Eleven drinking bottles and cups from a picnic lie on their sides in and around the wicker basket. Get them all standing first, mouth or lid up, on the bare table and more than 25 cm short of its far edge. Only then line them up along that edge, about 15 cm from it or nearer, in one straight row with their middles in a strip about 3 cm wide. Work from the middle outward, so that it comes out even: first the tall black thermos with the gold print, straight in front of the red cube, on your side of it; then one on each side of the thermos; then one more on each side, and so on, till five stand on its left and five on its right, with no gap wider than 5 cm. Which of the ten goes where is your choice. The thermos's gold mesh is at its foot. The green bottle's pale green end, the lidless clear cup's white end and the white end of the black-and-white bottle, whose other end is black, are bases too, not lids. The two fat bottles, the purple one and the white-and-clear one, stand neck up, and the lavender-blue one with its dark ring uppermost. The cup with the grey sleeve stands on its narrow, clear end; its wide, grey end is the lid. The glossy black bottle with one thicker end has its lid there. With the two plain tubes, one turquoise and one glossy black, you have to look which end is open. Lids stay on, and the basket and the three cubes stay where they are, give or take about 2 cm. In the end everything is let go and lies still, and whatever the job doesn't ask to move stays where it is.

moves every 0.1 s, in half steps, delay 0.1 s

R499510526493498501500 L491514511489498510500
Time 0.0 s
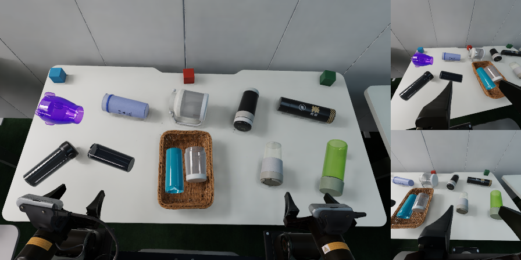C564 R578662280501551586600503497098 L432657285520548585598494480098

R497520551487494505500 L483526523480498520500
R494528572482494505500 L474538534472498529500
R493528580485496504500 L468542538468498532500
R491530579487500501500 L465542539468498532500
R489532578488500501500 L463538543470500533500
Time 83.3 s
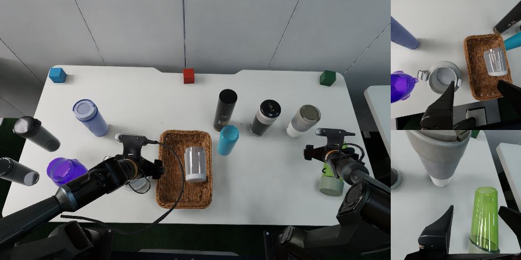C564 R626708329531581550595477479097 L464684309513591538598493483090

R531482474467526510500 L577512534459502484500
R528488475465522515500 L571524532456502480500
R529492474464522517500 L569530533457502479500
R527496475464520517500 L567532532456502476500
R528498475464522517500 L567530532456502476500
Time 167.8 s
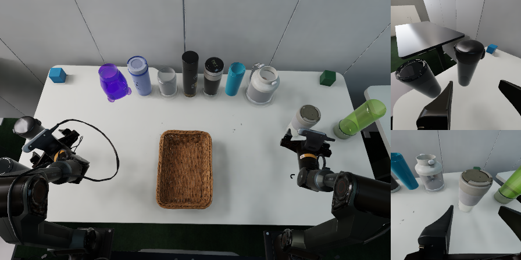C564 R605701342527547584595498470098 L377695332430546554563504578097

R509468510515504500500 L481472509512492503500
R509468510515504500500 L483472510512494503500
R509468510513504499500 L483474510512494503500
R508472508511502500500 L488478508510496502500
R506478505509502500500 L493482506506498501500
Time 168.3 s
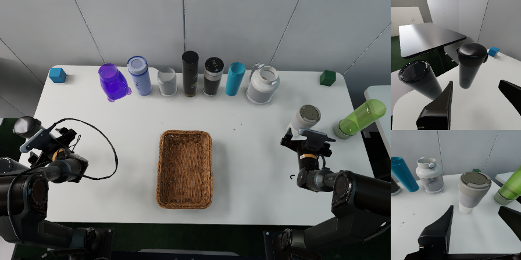C564 R605700342527544585595499470098 L375693332428545553561503579097

R506484505506502501500 L498488505
R502490505 L499492502
R501496503
hold
hold
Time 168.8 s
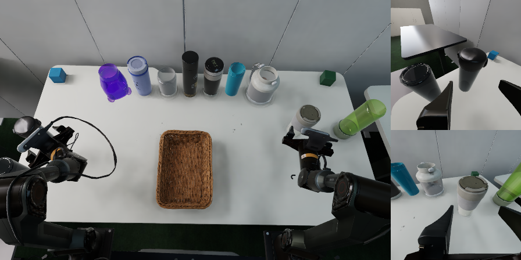C564 R606697343529542586595501468098 L374691333427542554560500580097

hold
L502504501
L502504501
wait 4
R506512525 L477512516
R514522548 L458522530
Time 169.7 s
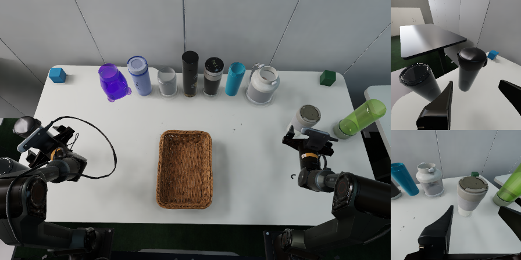C564 R606697344528541587595501469098 L374691333427543554560500580097

R514522543 L463520529
R513526539 L466522531
R512526536 L467522529
R512528538 L467522529
R507522527 L477518523502500501500
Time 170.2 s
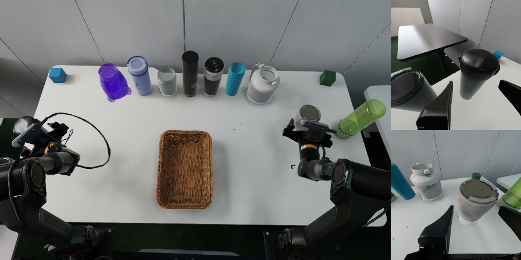C564 R609700352529541587595501469098 L367695338427543554560501580097

R506522520 L480516520
R505520518 L482514516
R505520518 L480508515
R506520516 L483506514
R505518513 L485506513
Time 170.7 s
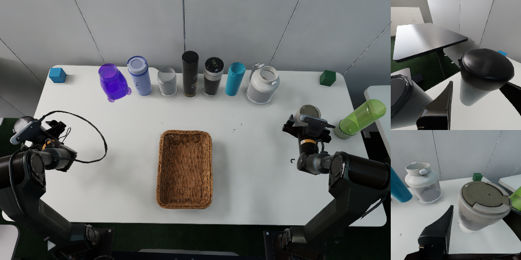C564 R611702358529540587595501469098 L362698342427543554560501580097

R505518513 L485508513
R503518512 L485510513
R502516510 L490508509
R501514503 L495506506
R500512500 L498504504
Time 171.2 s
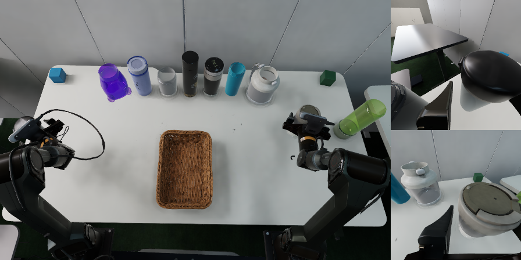C564 R612704360529541587595501469098 L360699344427542554560501580097

R499512497 L498504504
R499512497 L499504502
R499512497498500499460 L499504502500500500460
R498510499500500500460 L499504502500500500460
R500506500500500500460 L499502502500500500460
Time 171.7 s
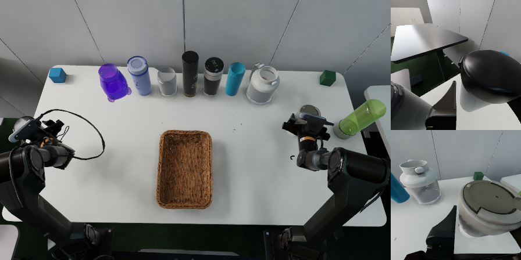C564 R612705360528541587595501469082 L360700344427543554560501580074

R498504499500500500460 L500500500500500500460
R498504499500500500460 L500500500500500500460
R498504499500500500460 L500500500500500500460
hold
hold
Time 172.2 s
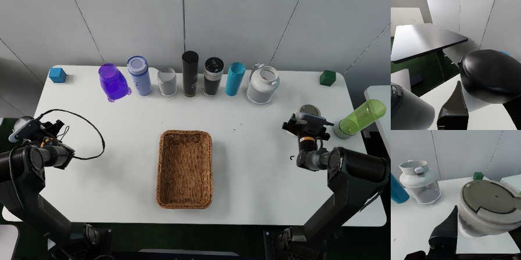C564 R612705361529541587595501469079 L359700344427543554560501580065

hold
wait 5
R501482498 L501472503500502500490
R499460497 L503446503500504500490
R500452511497492501490 L513440530501518498490
R501442527500486500490 L519442555502528501490
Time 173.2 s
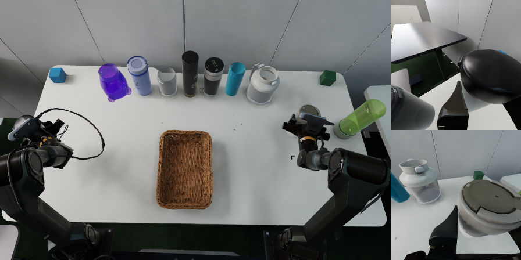C564 R611705360528544586595501469079 L360697345429545555562501579065

R504438550505480498490 L526456575502534501490
R507432567511480496490 L532466585502538501490
R507430578513480495490 L533470587504536502490
R509430583515480496490 L533476587504534502490
R509434583517480497490 L533484587504532502490
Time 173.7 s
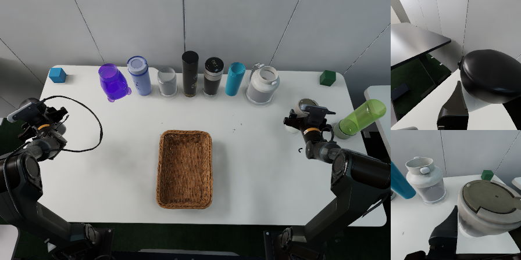C564 R611703367516550585598501481079 L366692360445546570578499563065

R510438581518480495490 L534486585502532501490
R509438583518482495490 L536484586504530502490
R509438583518482495490 L538482587504530502490
R509436583518482495490 L538482587504530502490
R510434581518482495490 L540480588504530502490
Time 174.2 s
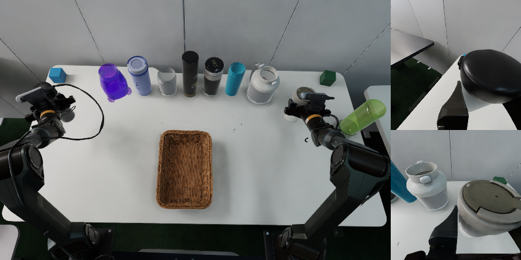C564 R611703380505550587600502493079 L372692376461546579589498545065

R508434580517482497490 L542480589504530502490
R508434580519482497490 L542480587505528502490
R506434579519482497490 L544480588505526502490
R504434579519482497490 L544480588505526504490
R501436577519482497490 L545482586505526504490
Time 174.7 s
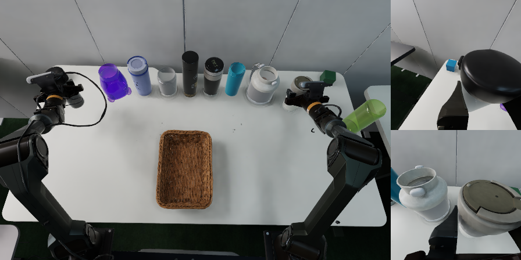C564 R612704394495549587600501505079 L379693394476546585596498528065

R499438576519480497490 L543484585506524505490
R498438554516486498490 L533484559505516502490
R494442548516484498490 L532490551507518503490
R494448548515484500490 L528492550507518503490
R495448546515486500490 L525490546507518503490
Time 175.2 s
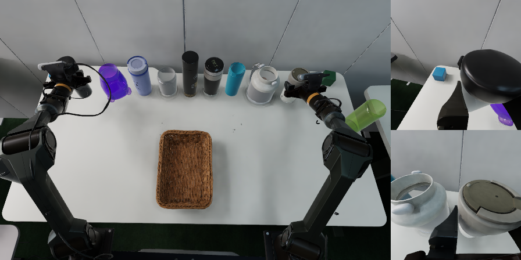C564 R611705405486546588599501515079 L384695407487546588599500515065

R498456530513492501490 L521490531508512501490
R502462516512496499490 L516486518508508501490
R503472512510498498490 L512490512509504500490
R504478511509498500490 L510492511509504500490
R505484509509500500490 L510490513511502500490
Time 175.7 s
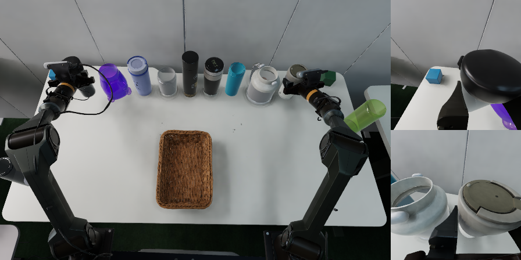C564 R610705408482543588598502520079 L386699410491546588600501509065

R506488507507500499490 L509492510509502500490
R506494507507500499490 L508498508507502499490
R506498505 L508502508
R506498505 L508502506
R507502503 L506506505
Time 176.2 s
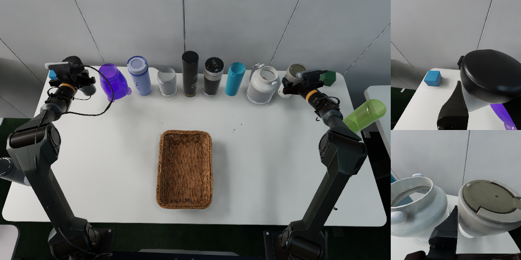C564 R609705409481541589598501521079 L386700412492543590600501508065

R508506501 L505510502
R508506501 L505510502
R508506501 L506508501
R507506499 L504508500
R507506499 L506510501
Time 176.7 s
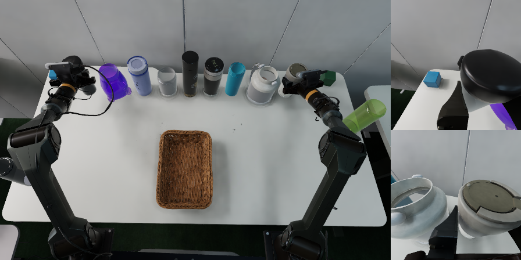C564 R609705410481539590598501521079 L386700412492542590600501508065

R507506499 L504508500
R507506499 L504508500
R507506499 L505508498
R507506499 L505508498
R507504499 L505508498
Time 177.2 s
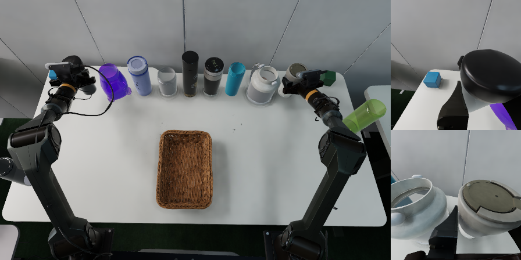C564 R609705410481539590598501521079 L386700412492541591600501508065

R507504499 L505508498
R505504498 L505508498
R505504498 L505508498
R505504498 L505506498
R505504498 L504506500
R505504498 L503506499
R505504498 L503506499
R504504500 L503506499
R504504500 L503506499
R503502499 L503506499
L501504498
L501504498
L501506498
R501502498498500499520 L501506498498498499525
R501502498498500499520 L501504498498498499525
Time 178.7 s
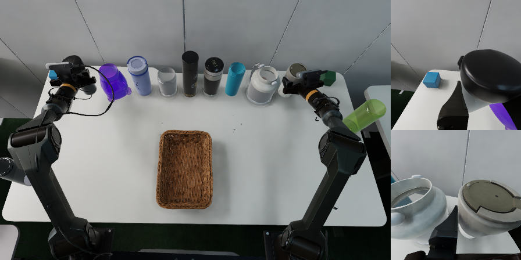C564 R610705410481539590598501521080 L387700412493541591600501508067

R501502498500500500517 L501504498499500502521
R489480504 L488476503505500504500
R482462512508496501500 L483454510510500507500
R482460512507496503500 L484454511510500507500
R484464511507496503500 L485460509508500506500
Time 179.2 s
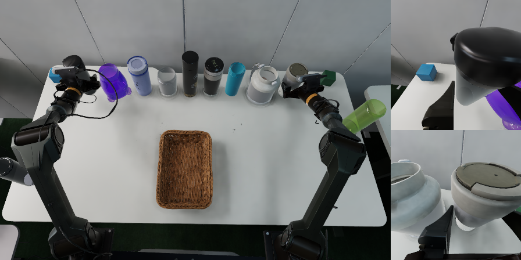C564 R613711408484544589598500518097 L390707411494546588600498508089

R489468500505498502500 L491464490507500503500
R494474489 L498470471
R502480475 L504472451
R506488468 L506476442
R509490460 L507476431498498499500
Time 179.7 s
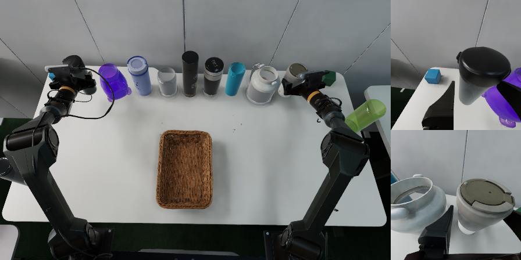C564 R610703407481540590598501520097 L388698407493542590600501508089

R516488455 L505474425499494497500
R521484444 L499482419500486496509
R523480438 L494490416498478495509
R527482429500506500500 L488500414498474495505
R529488425500510500500 L486506413498472495500
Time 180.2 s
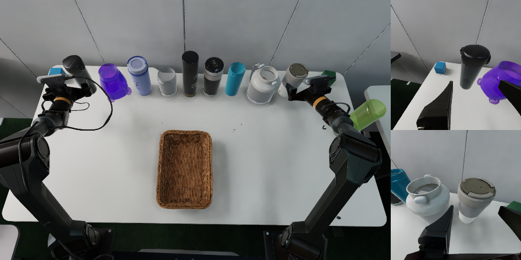C564 R612699397481540590598501520097 L387693391485544589599499517097

R533496421500514500500 L486508413498472495500
R533500421498514499500 L488510414498472495500
R536502420498516499500 L488510414500472496500
R535502421500516500500 L488510414499472497500
R533502421500516500500 L489510412499470497500
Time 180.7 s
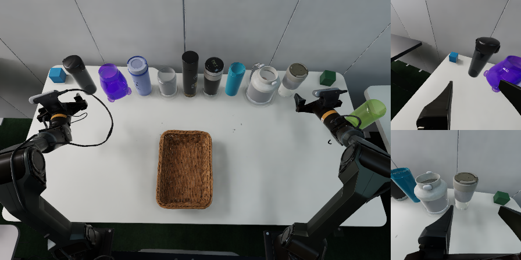C564 R617696382489540591599501512097 L383693373469546583593496537097

R534502419500516500500 L489510412497470497500
R536502420500514500500 L489510412497470497500
R538504420500514500500 L487510411496470498500
R539504421502514501500 L488510409496470498500
R539504421502514501500 L486510408496468498500
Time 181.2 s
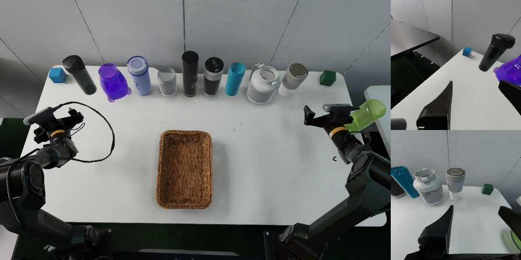C564 R624695366498539592600501502097 L380694355453547574583495556097

R541504424502514501500 L486512408496468498500
R541504424500514500500 L486512408496468498500
R542504425500514500500 L486512408496468498500
R544504426500514500500 L485510406496468500500
R552504433503512499500 L483510405496468500500
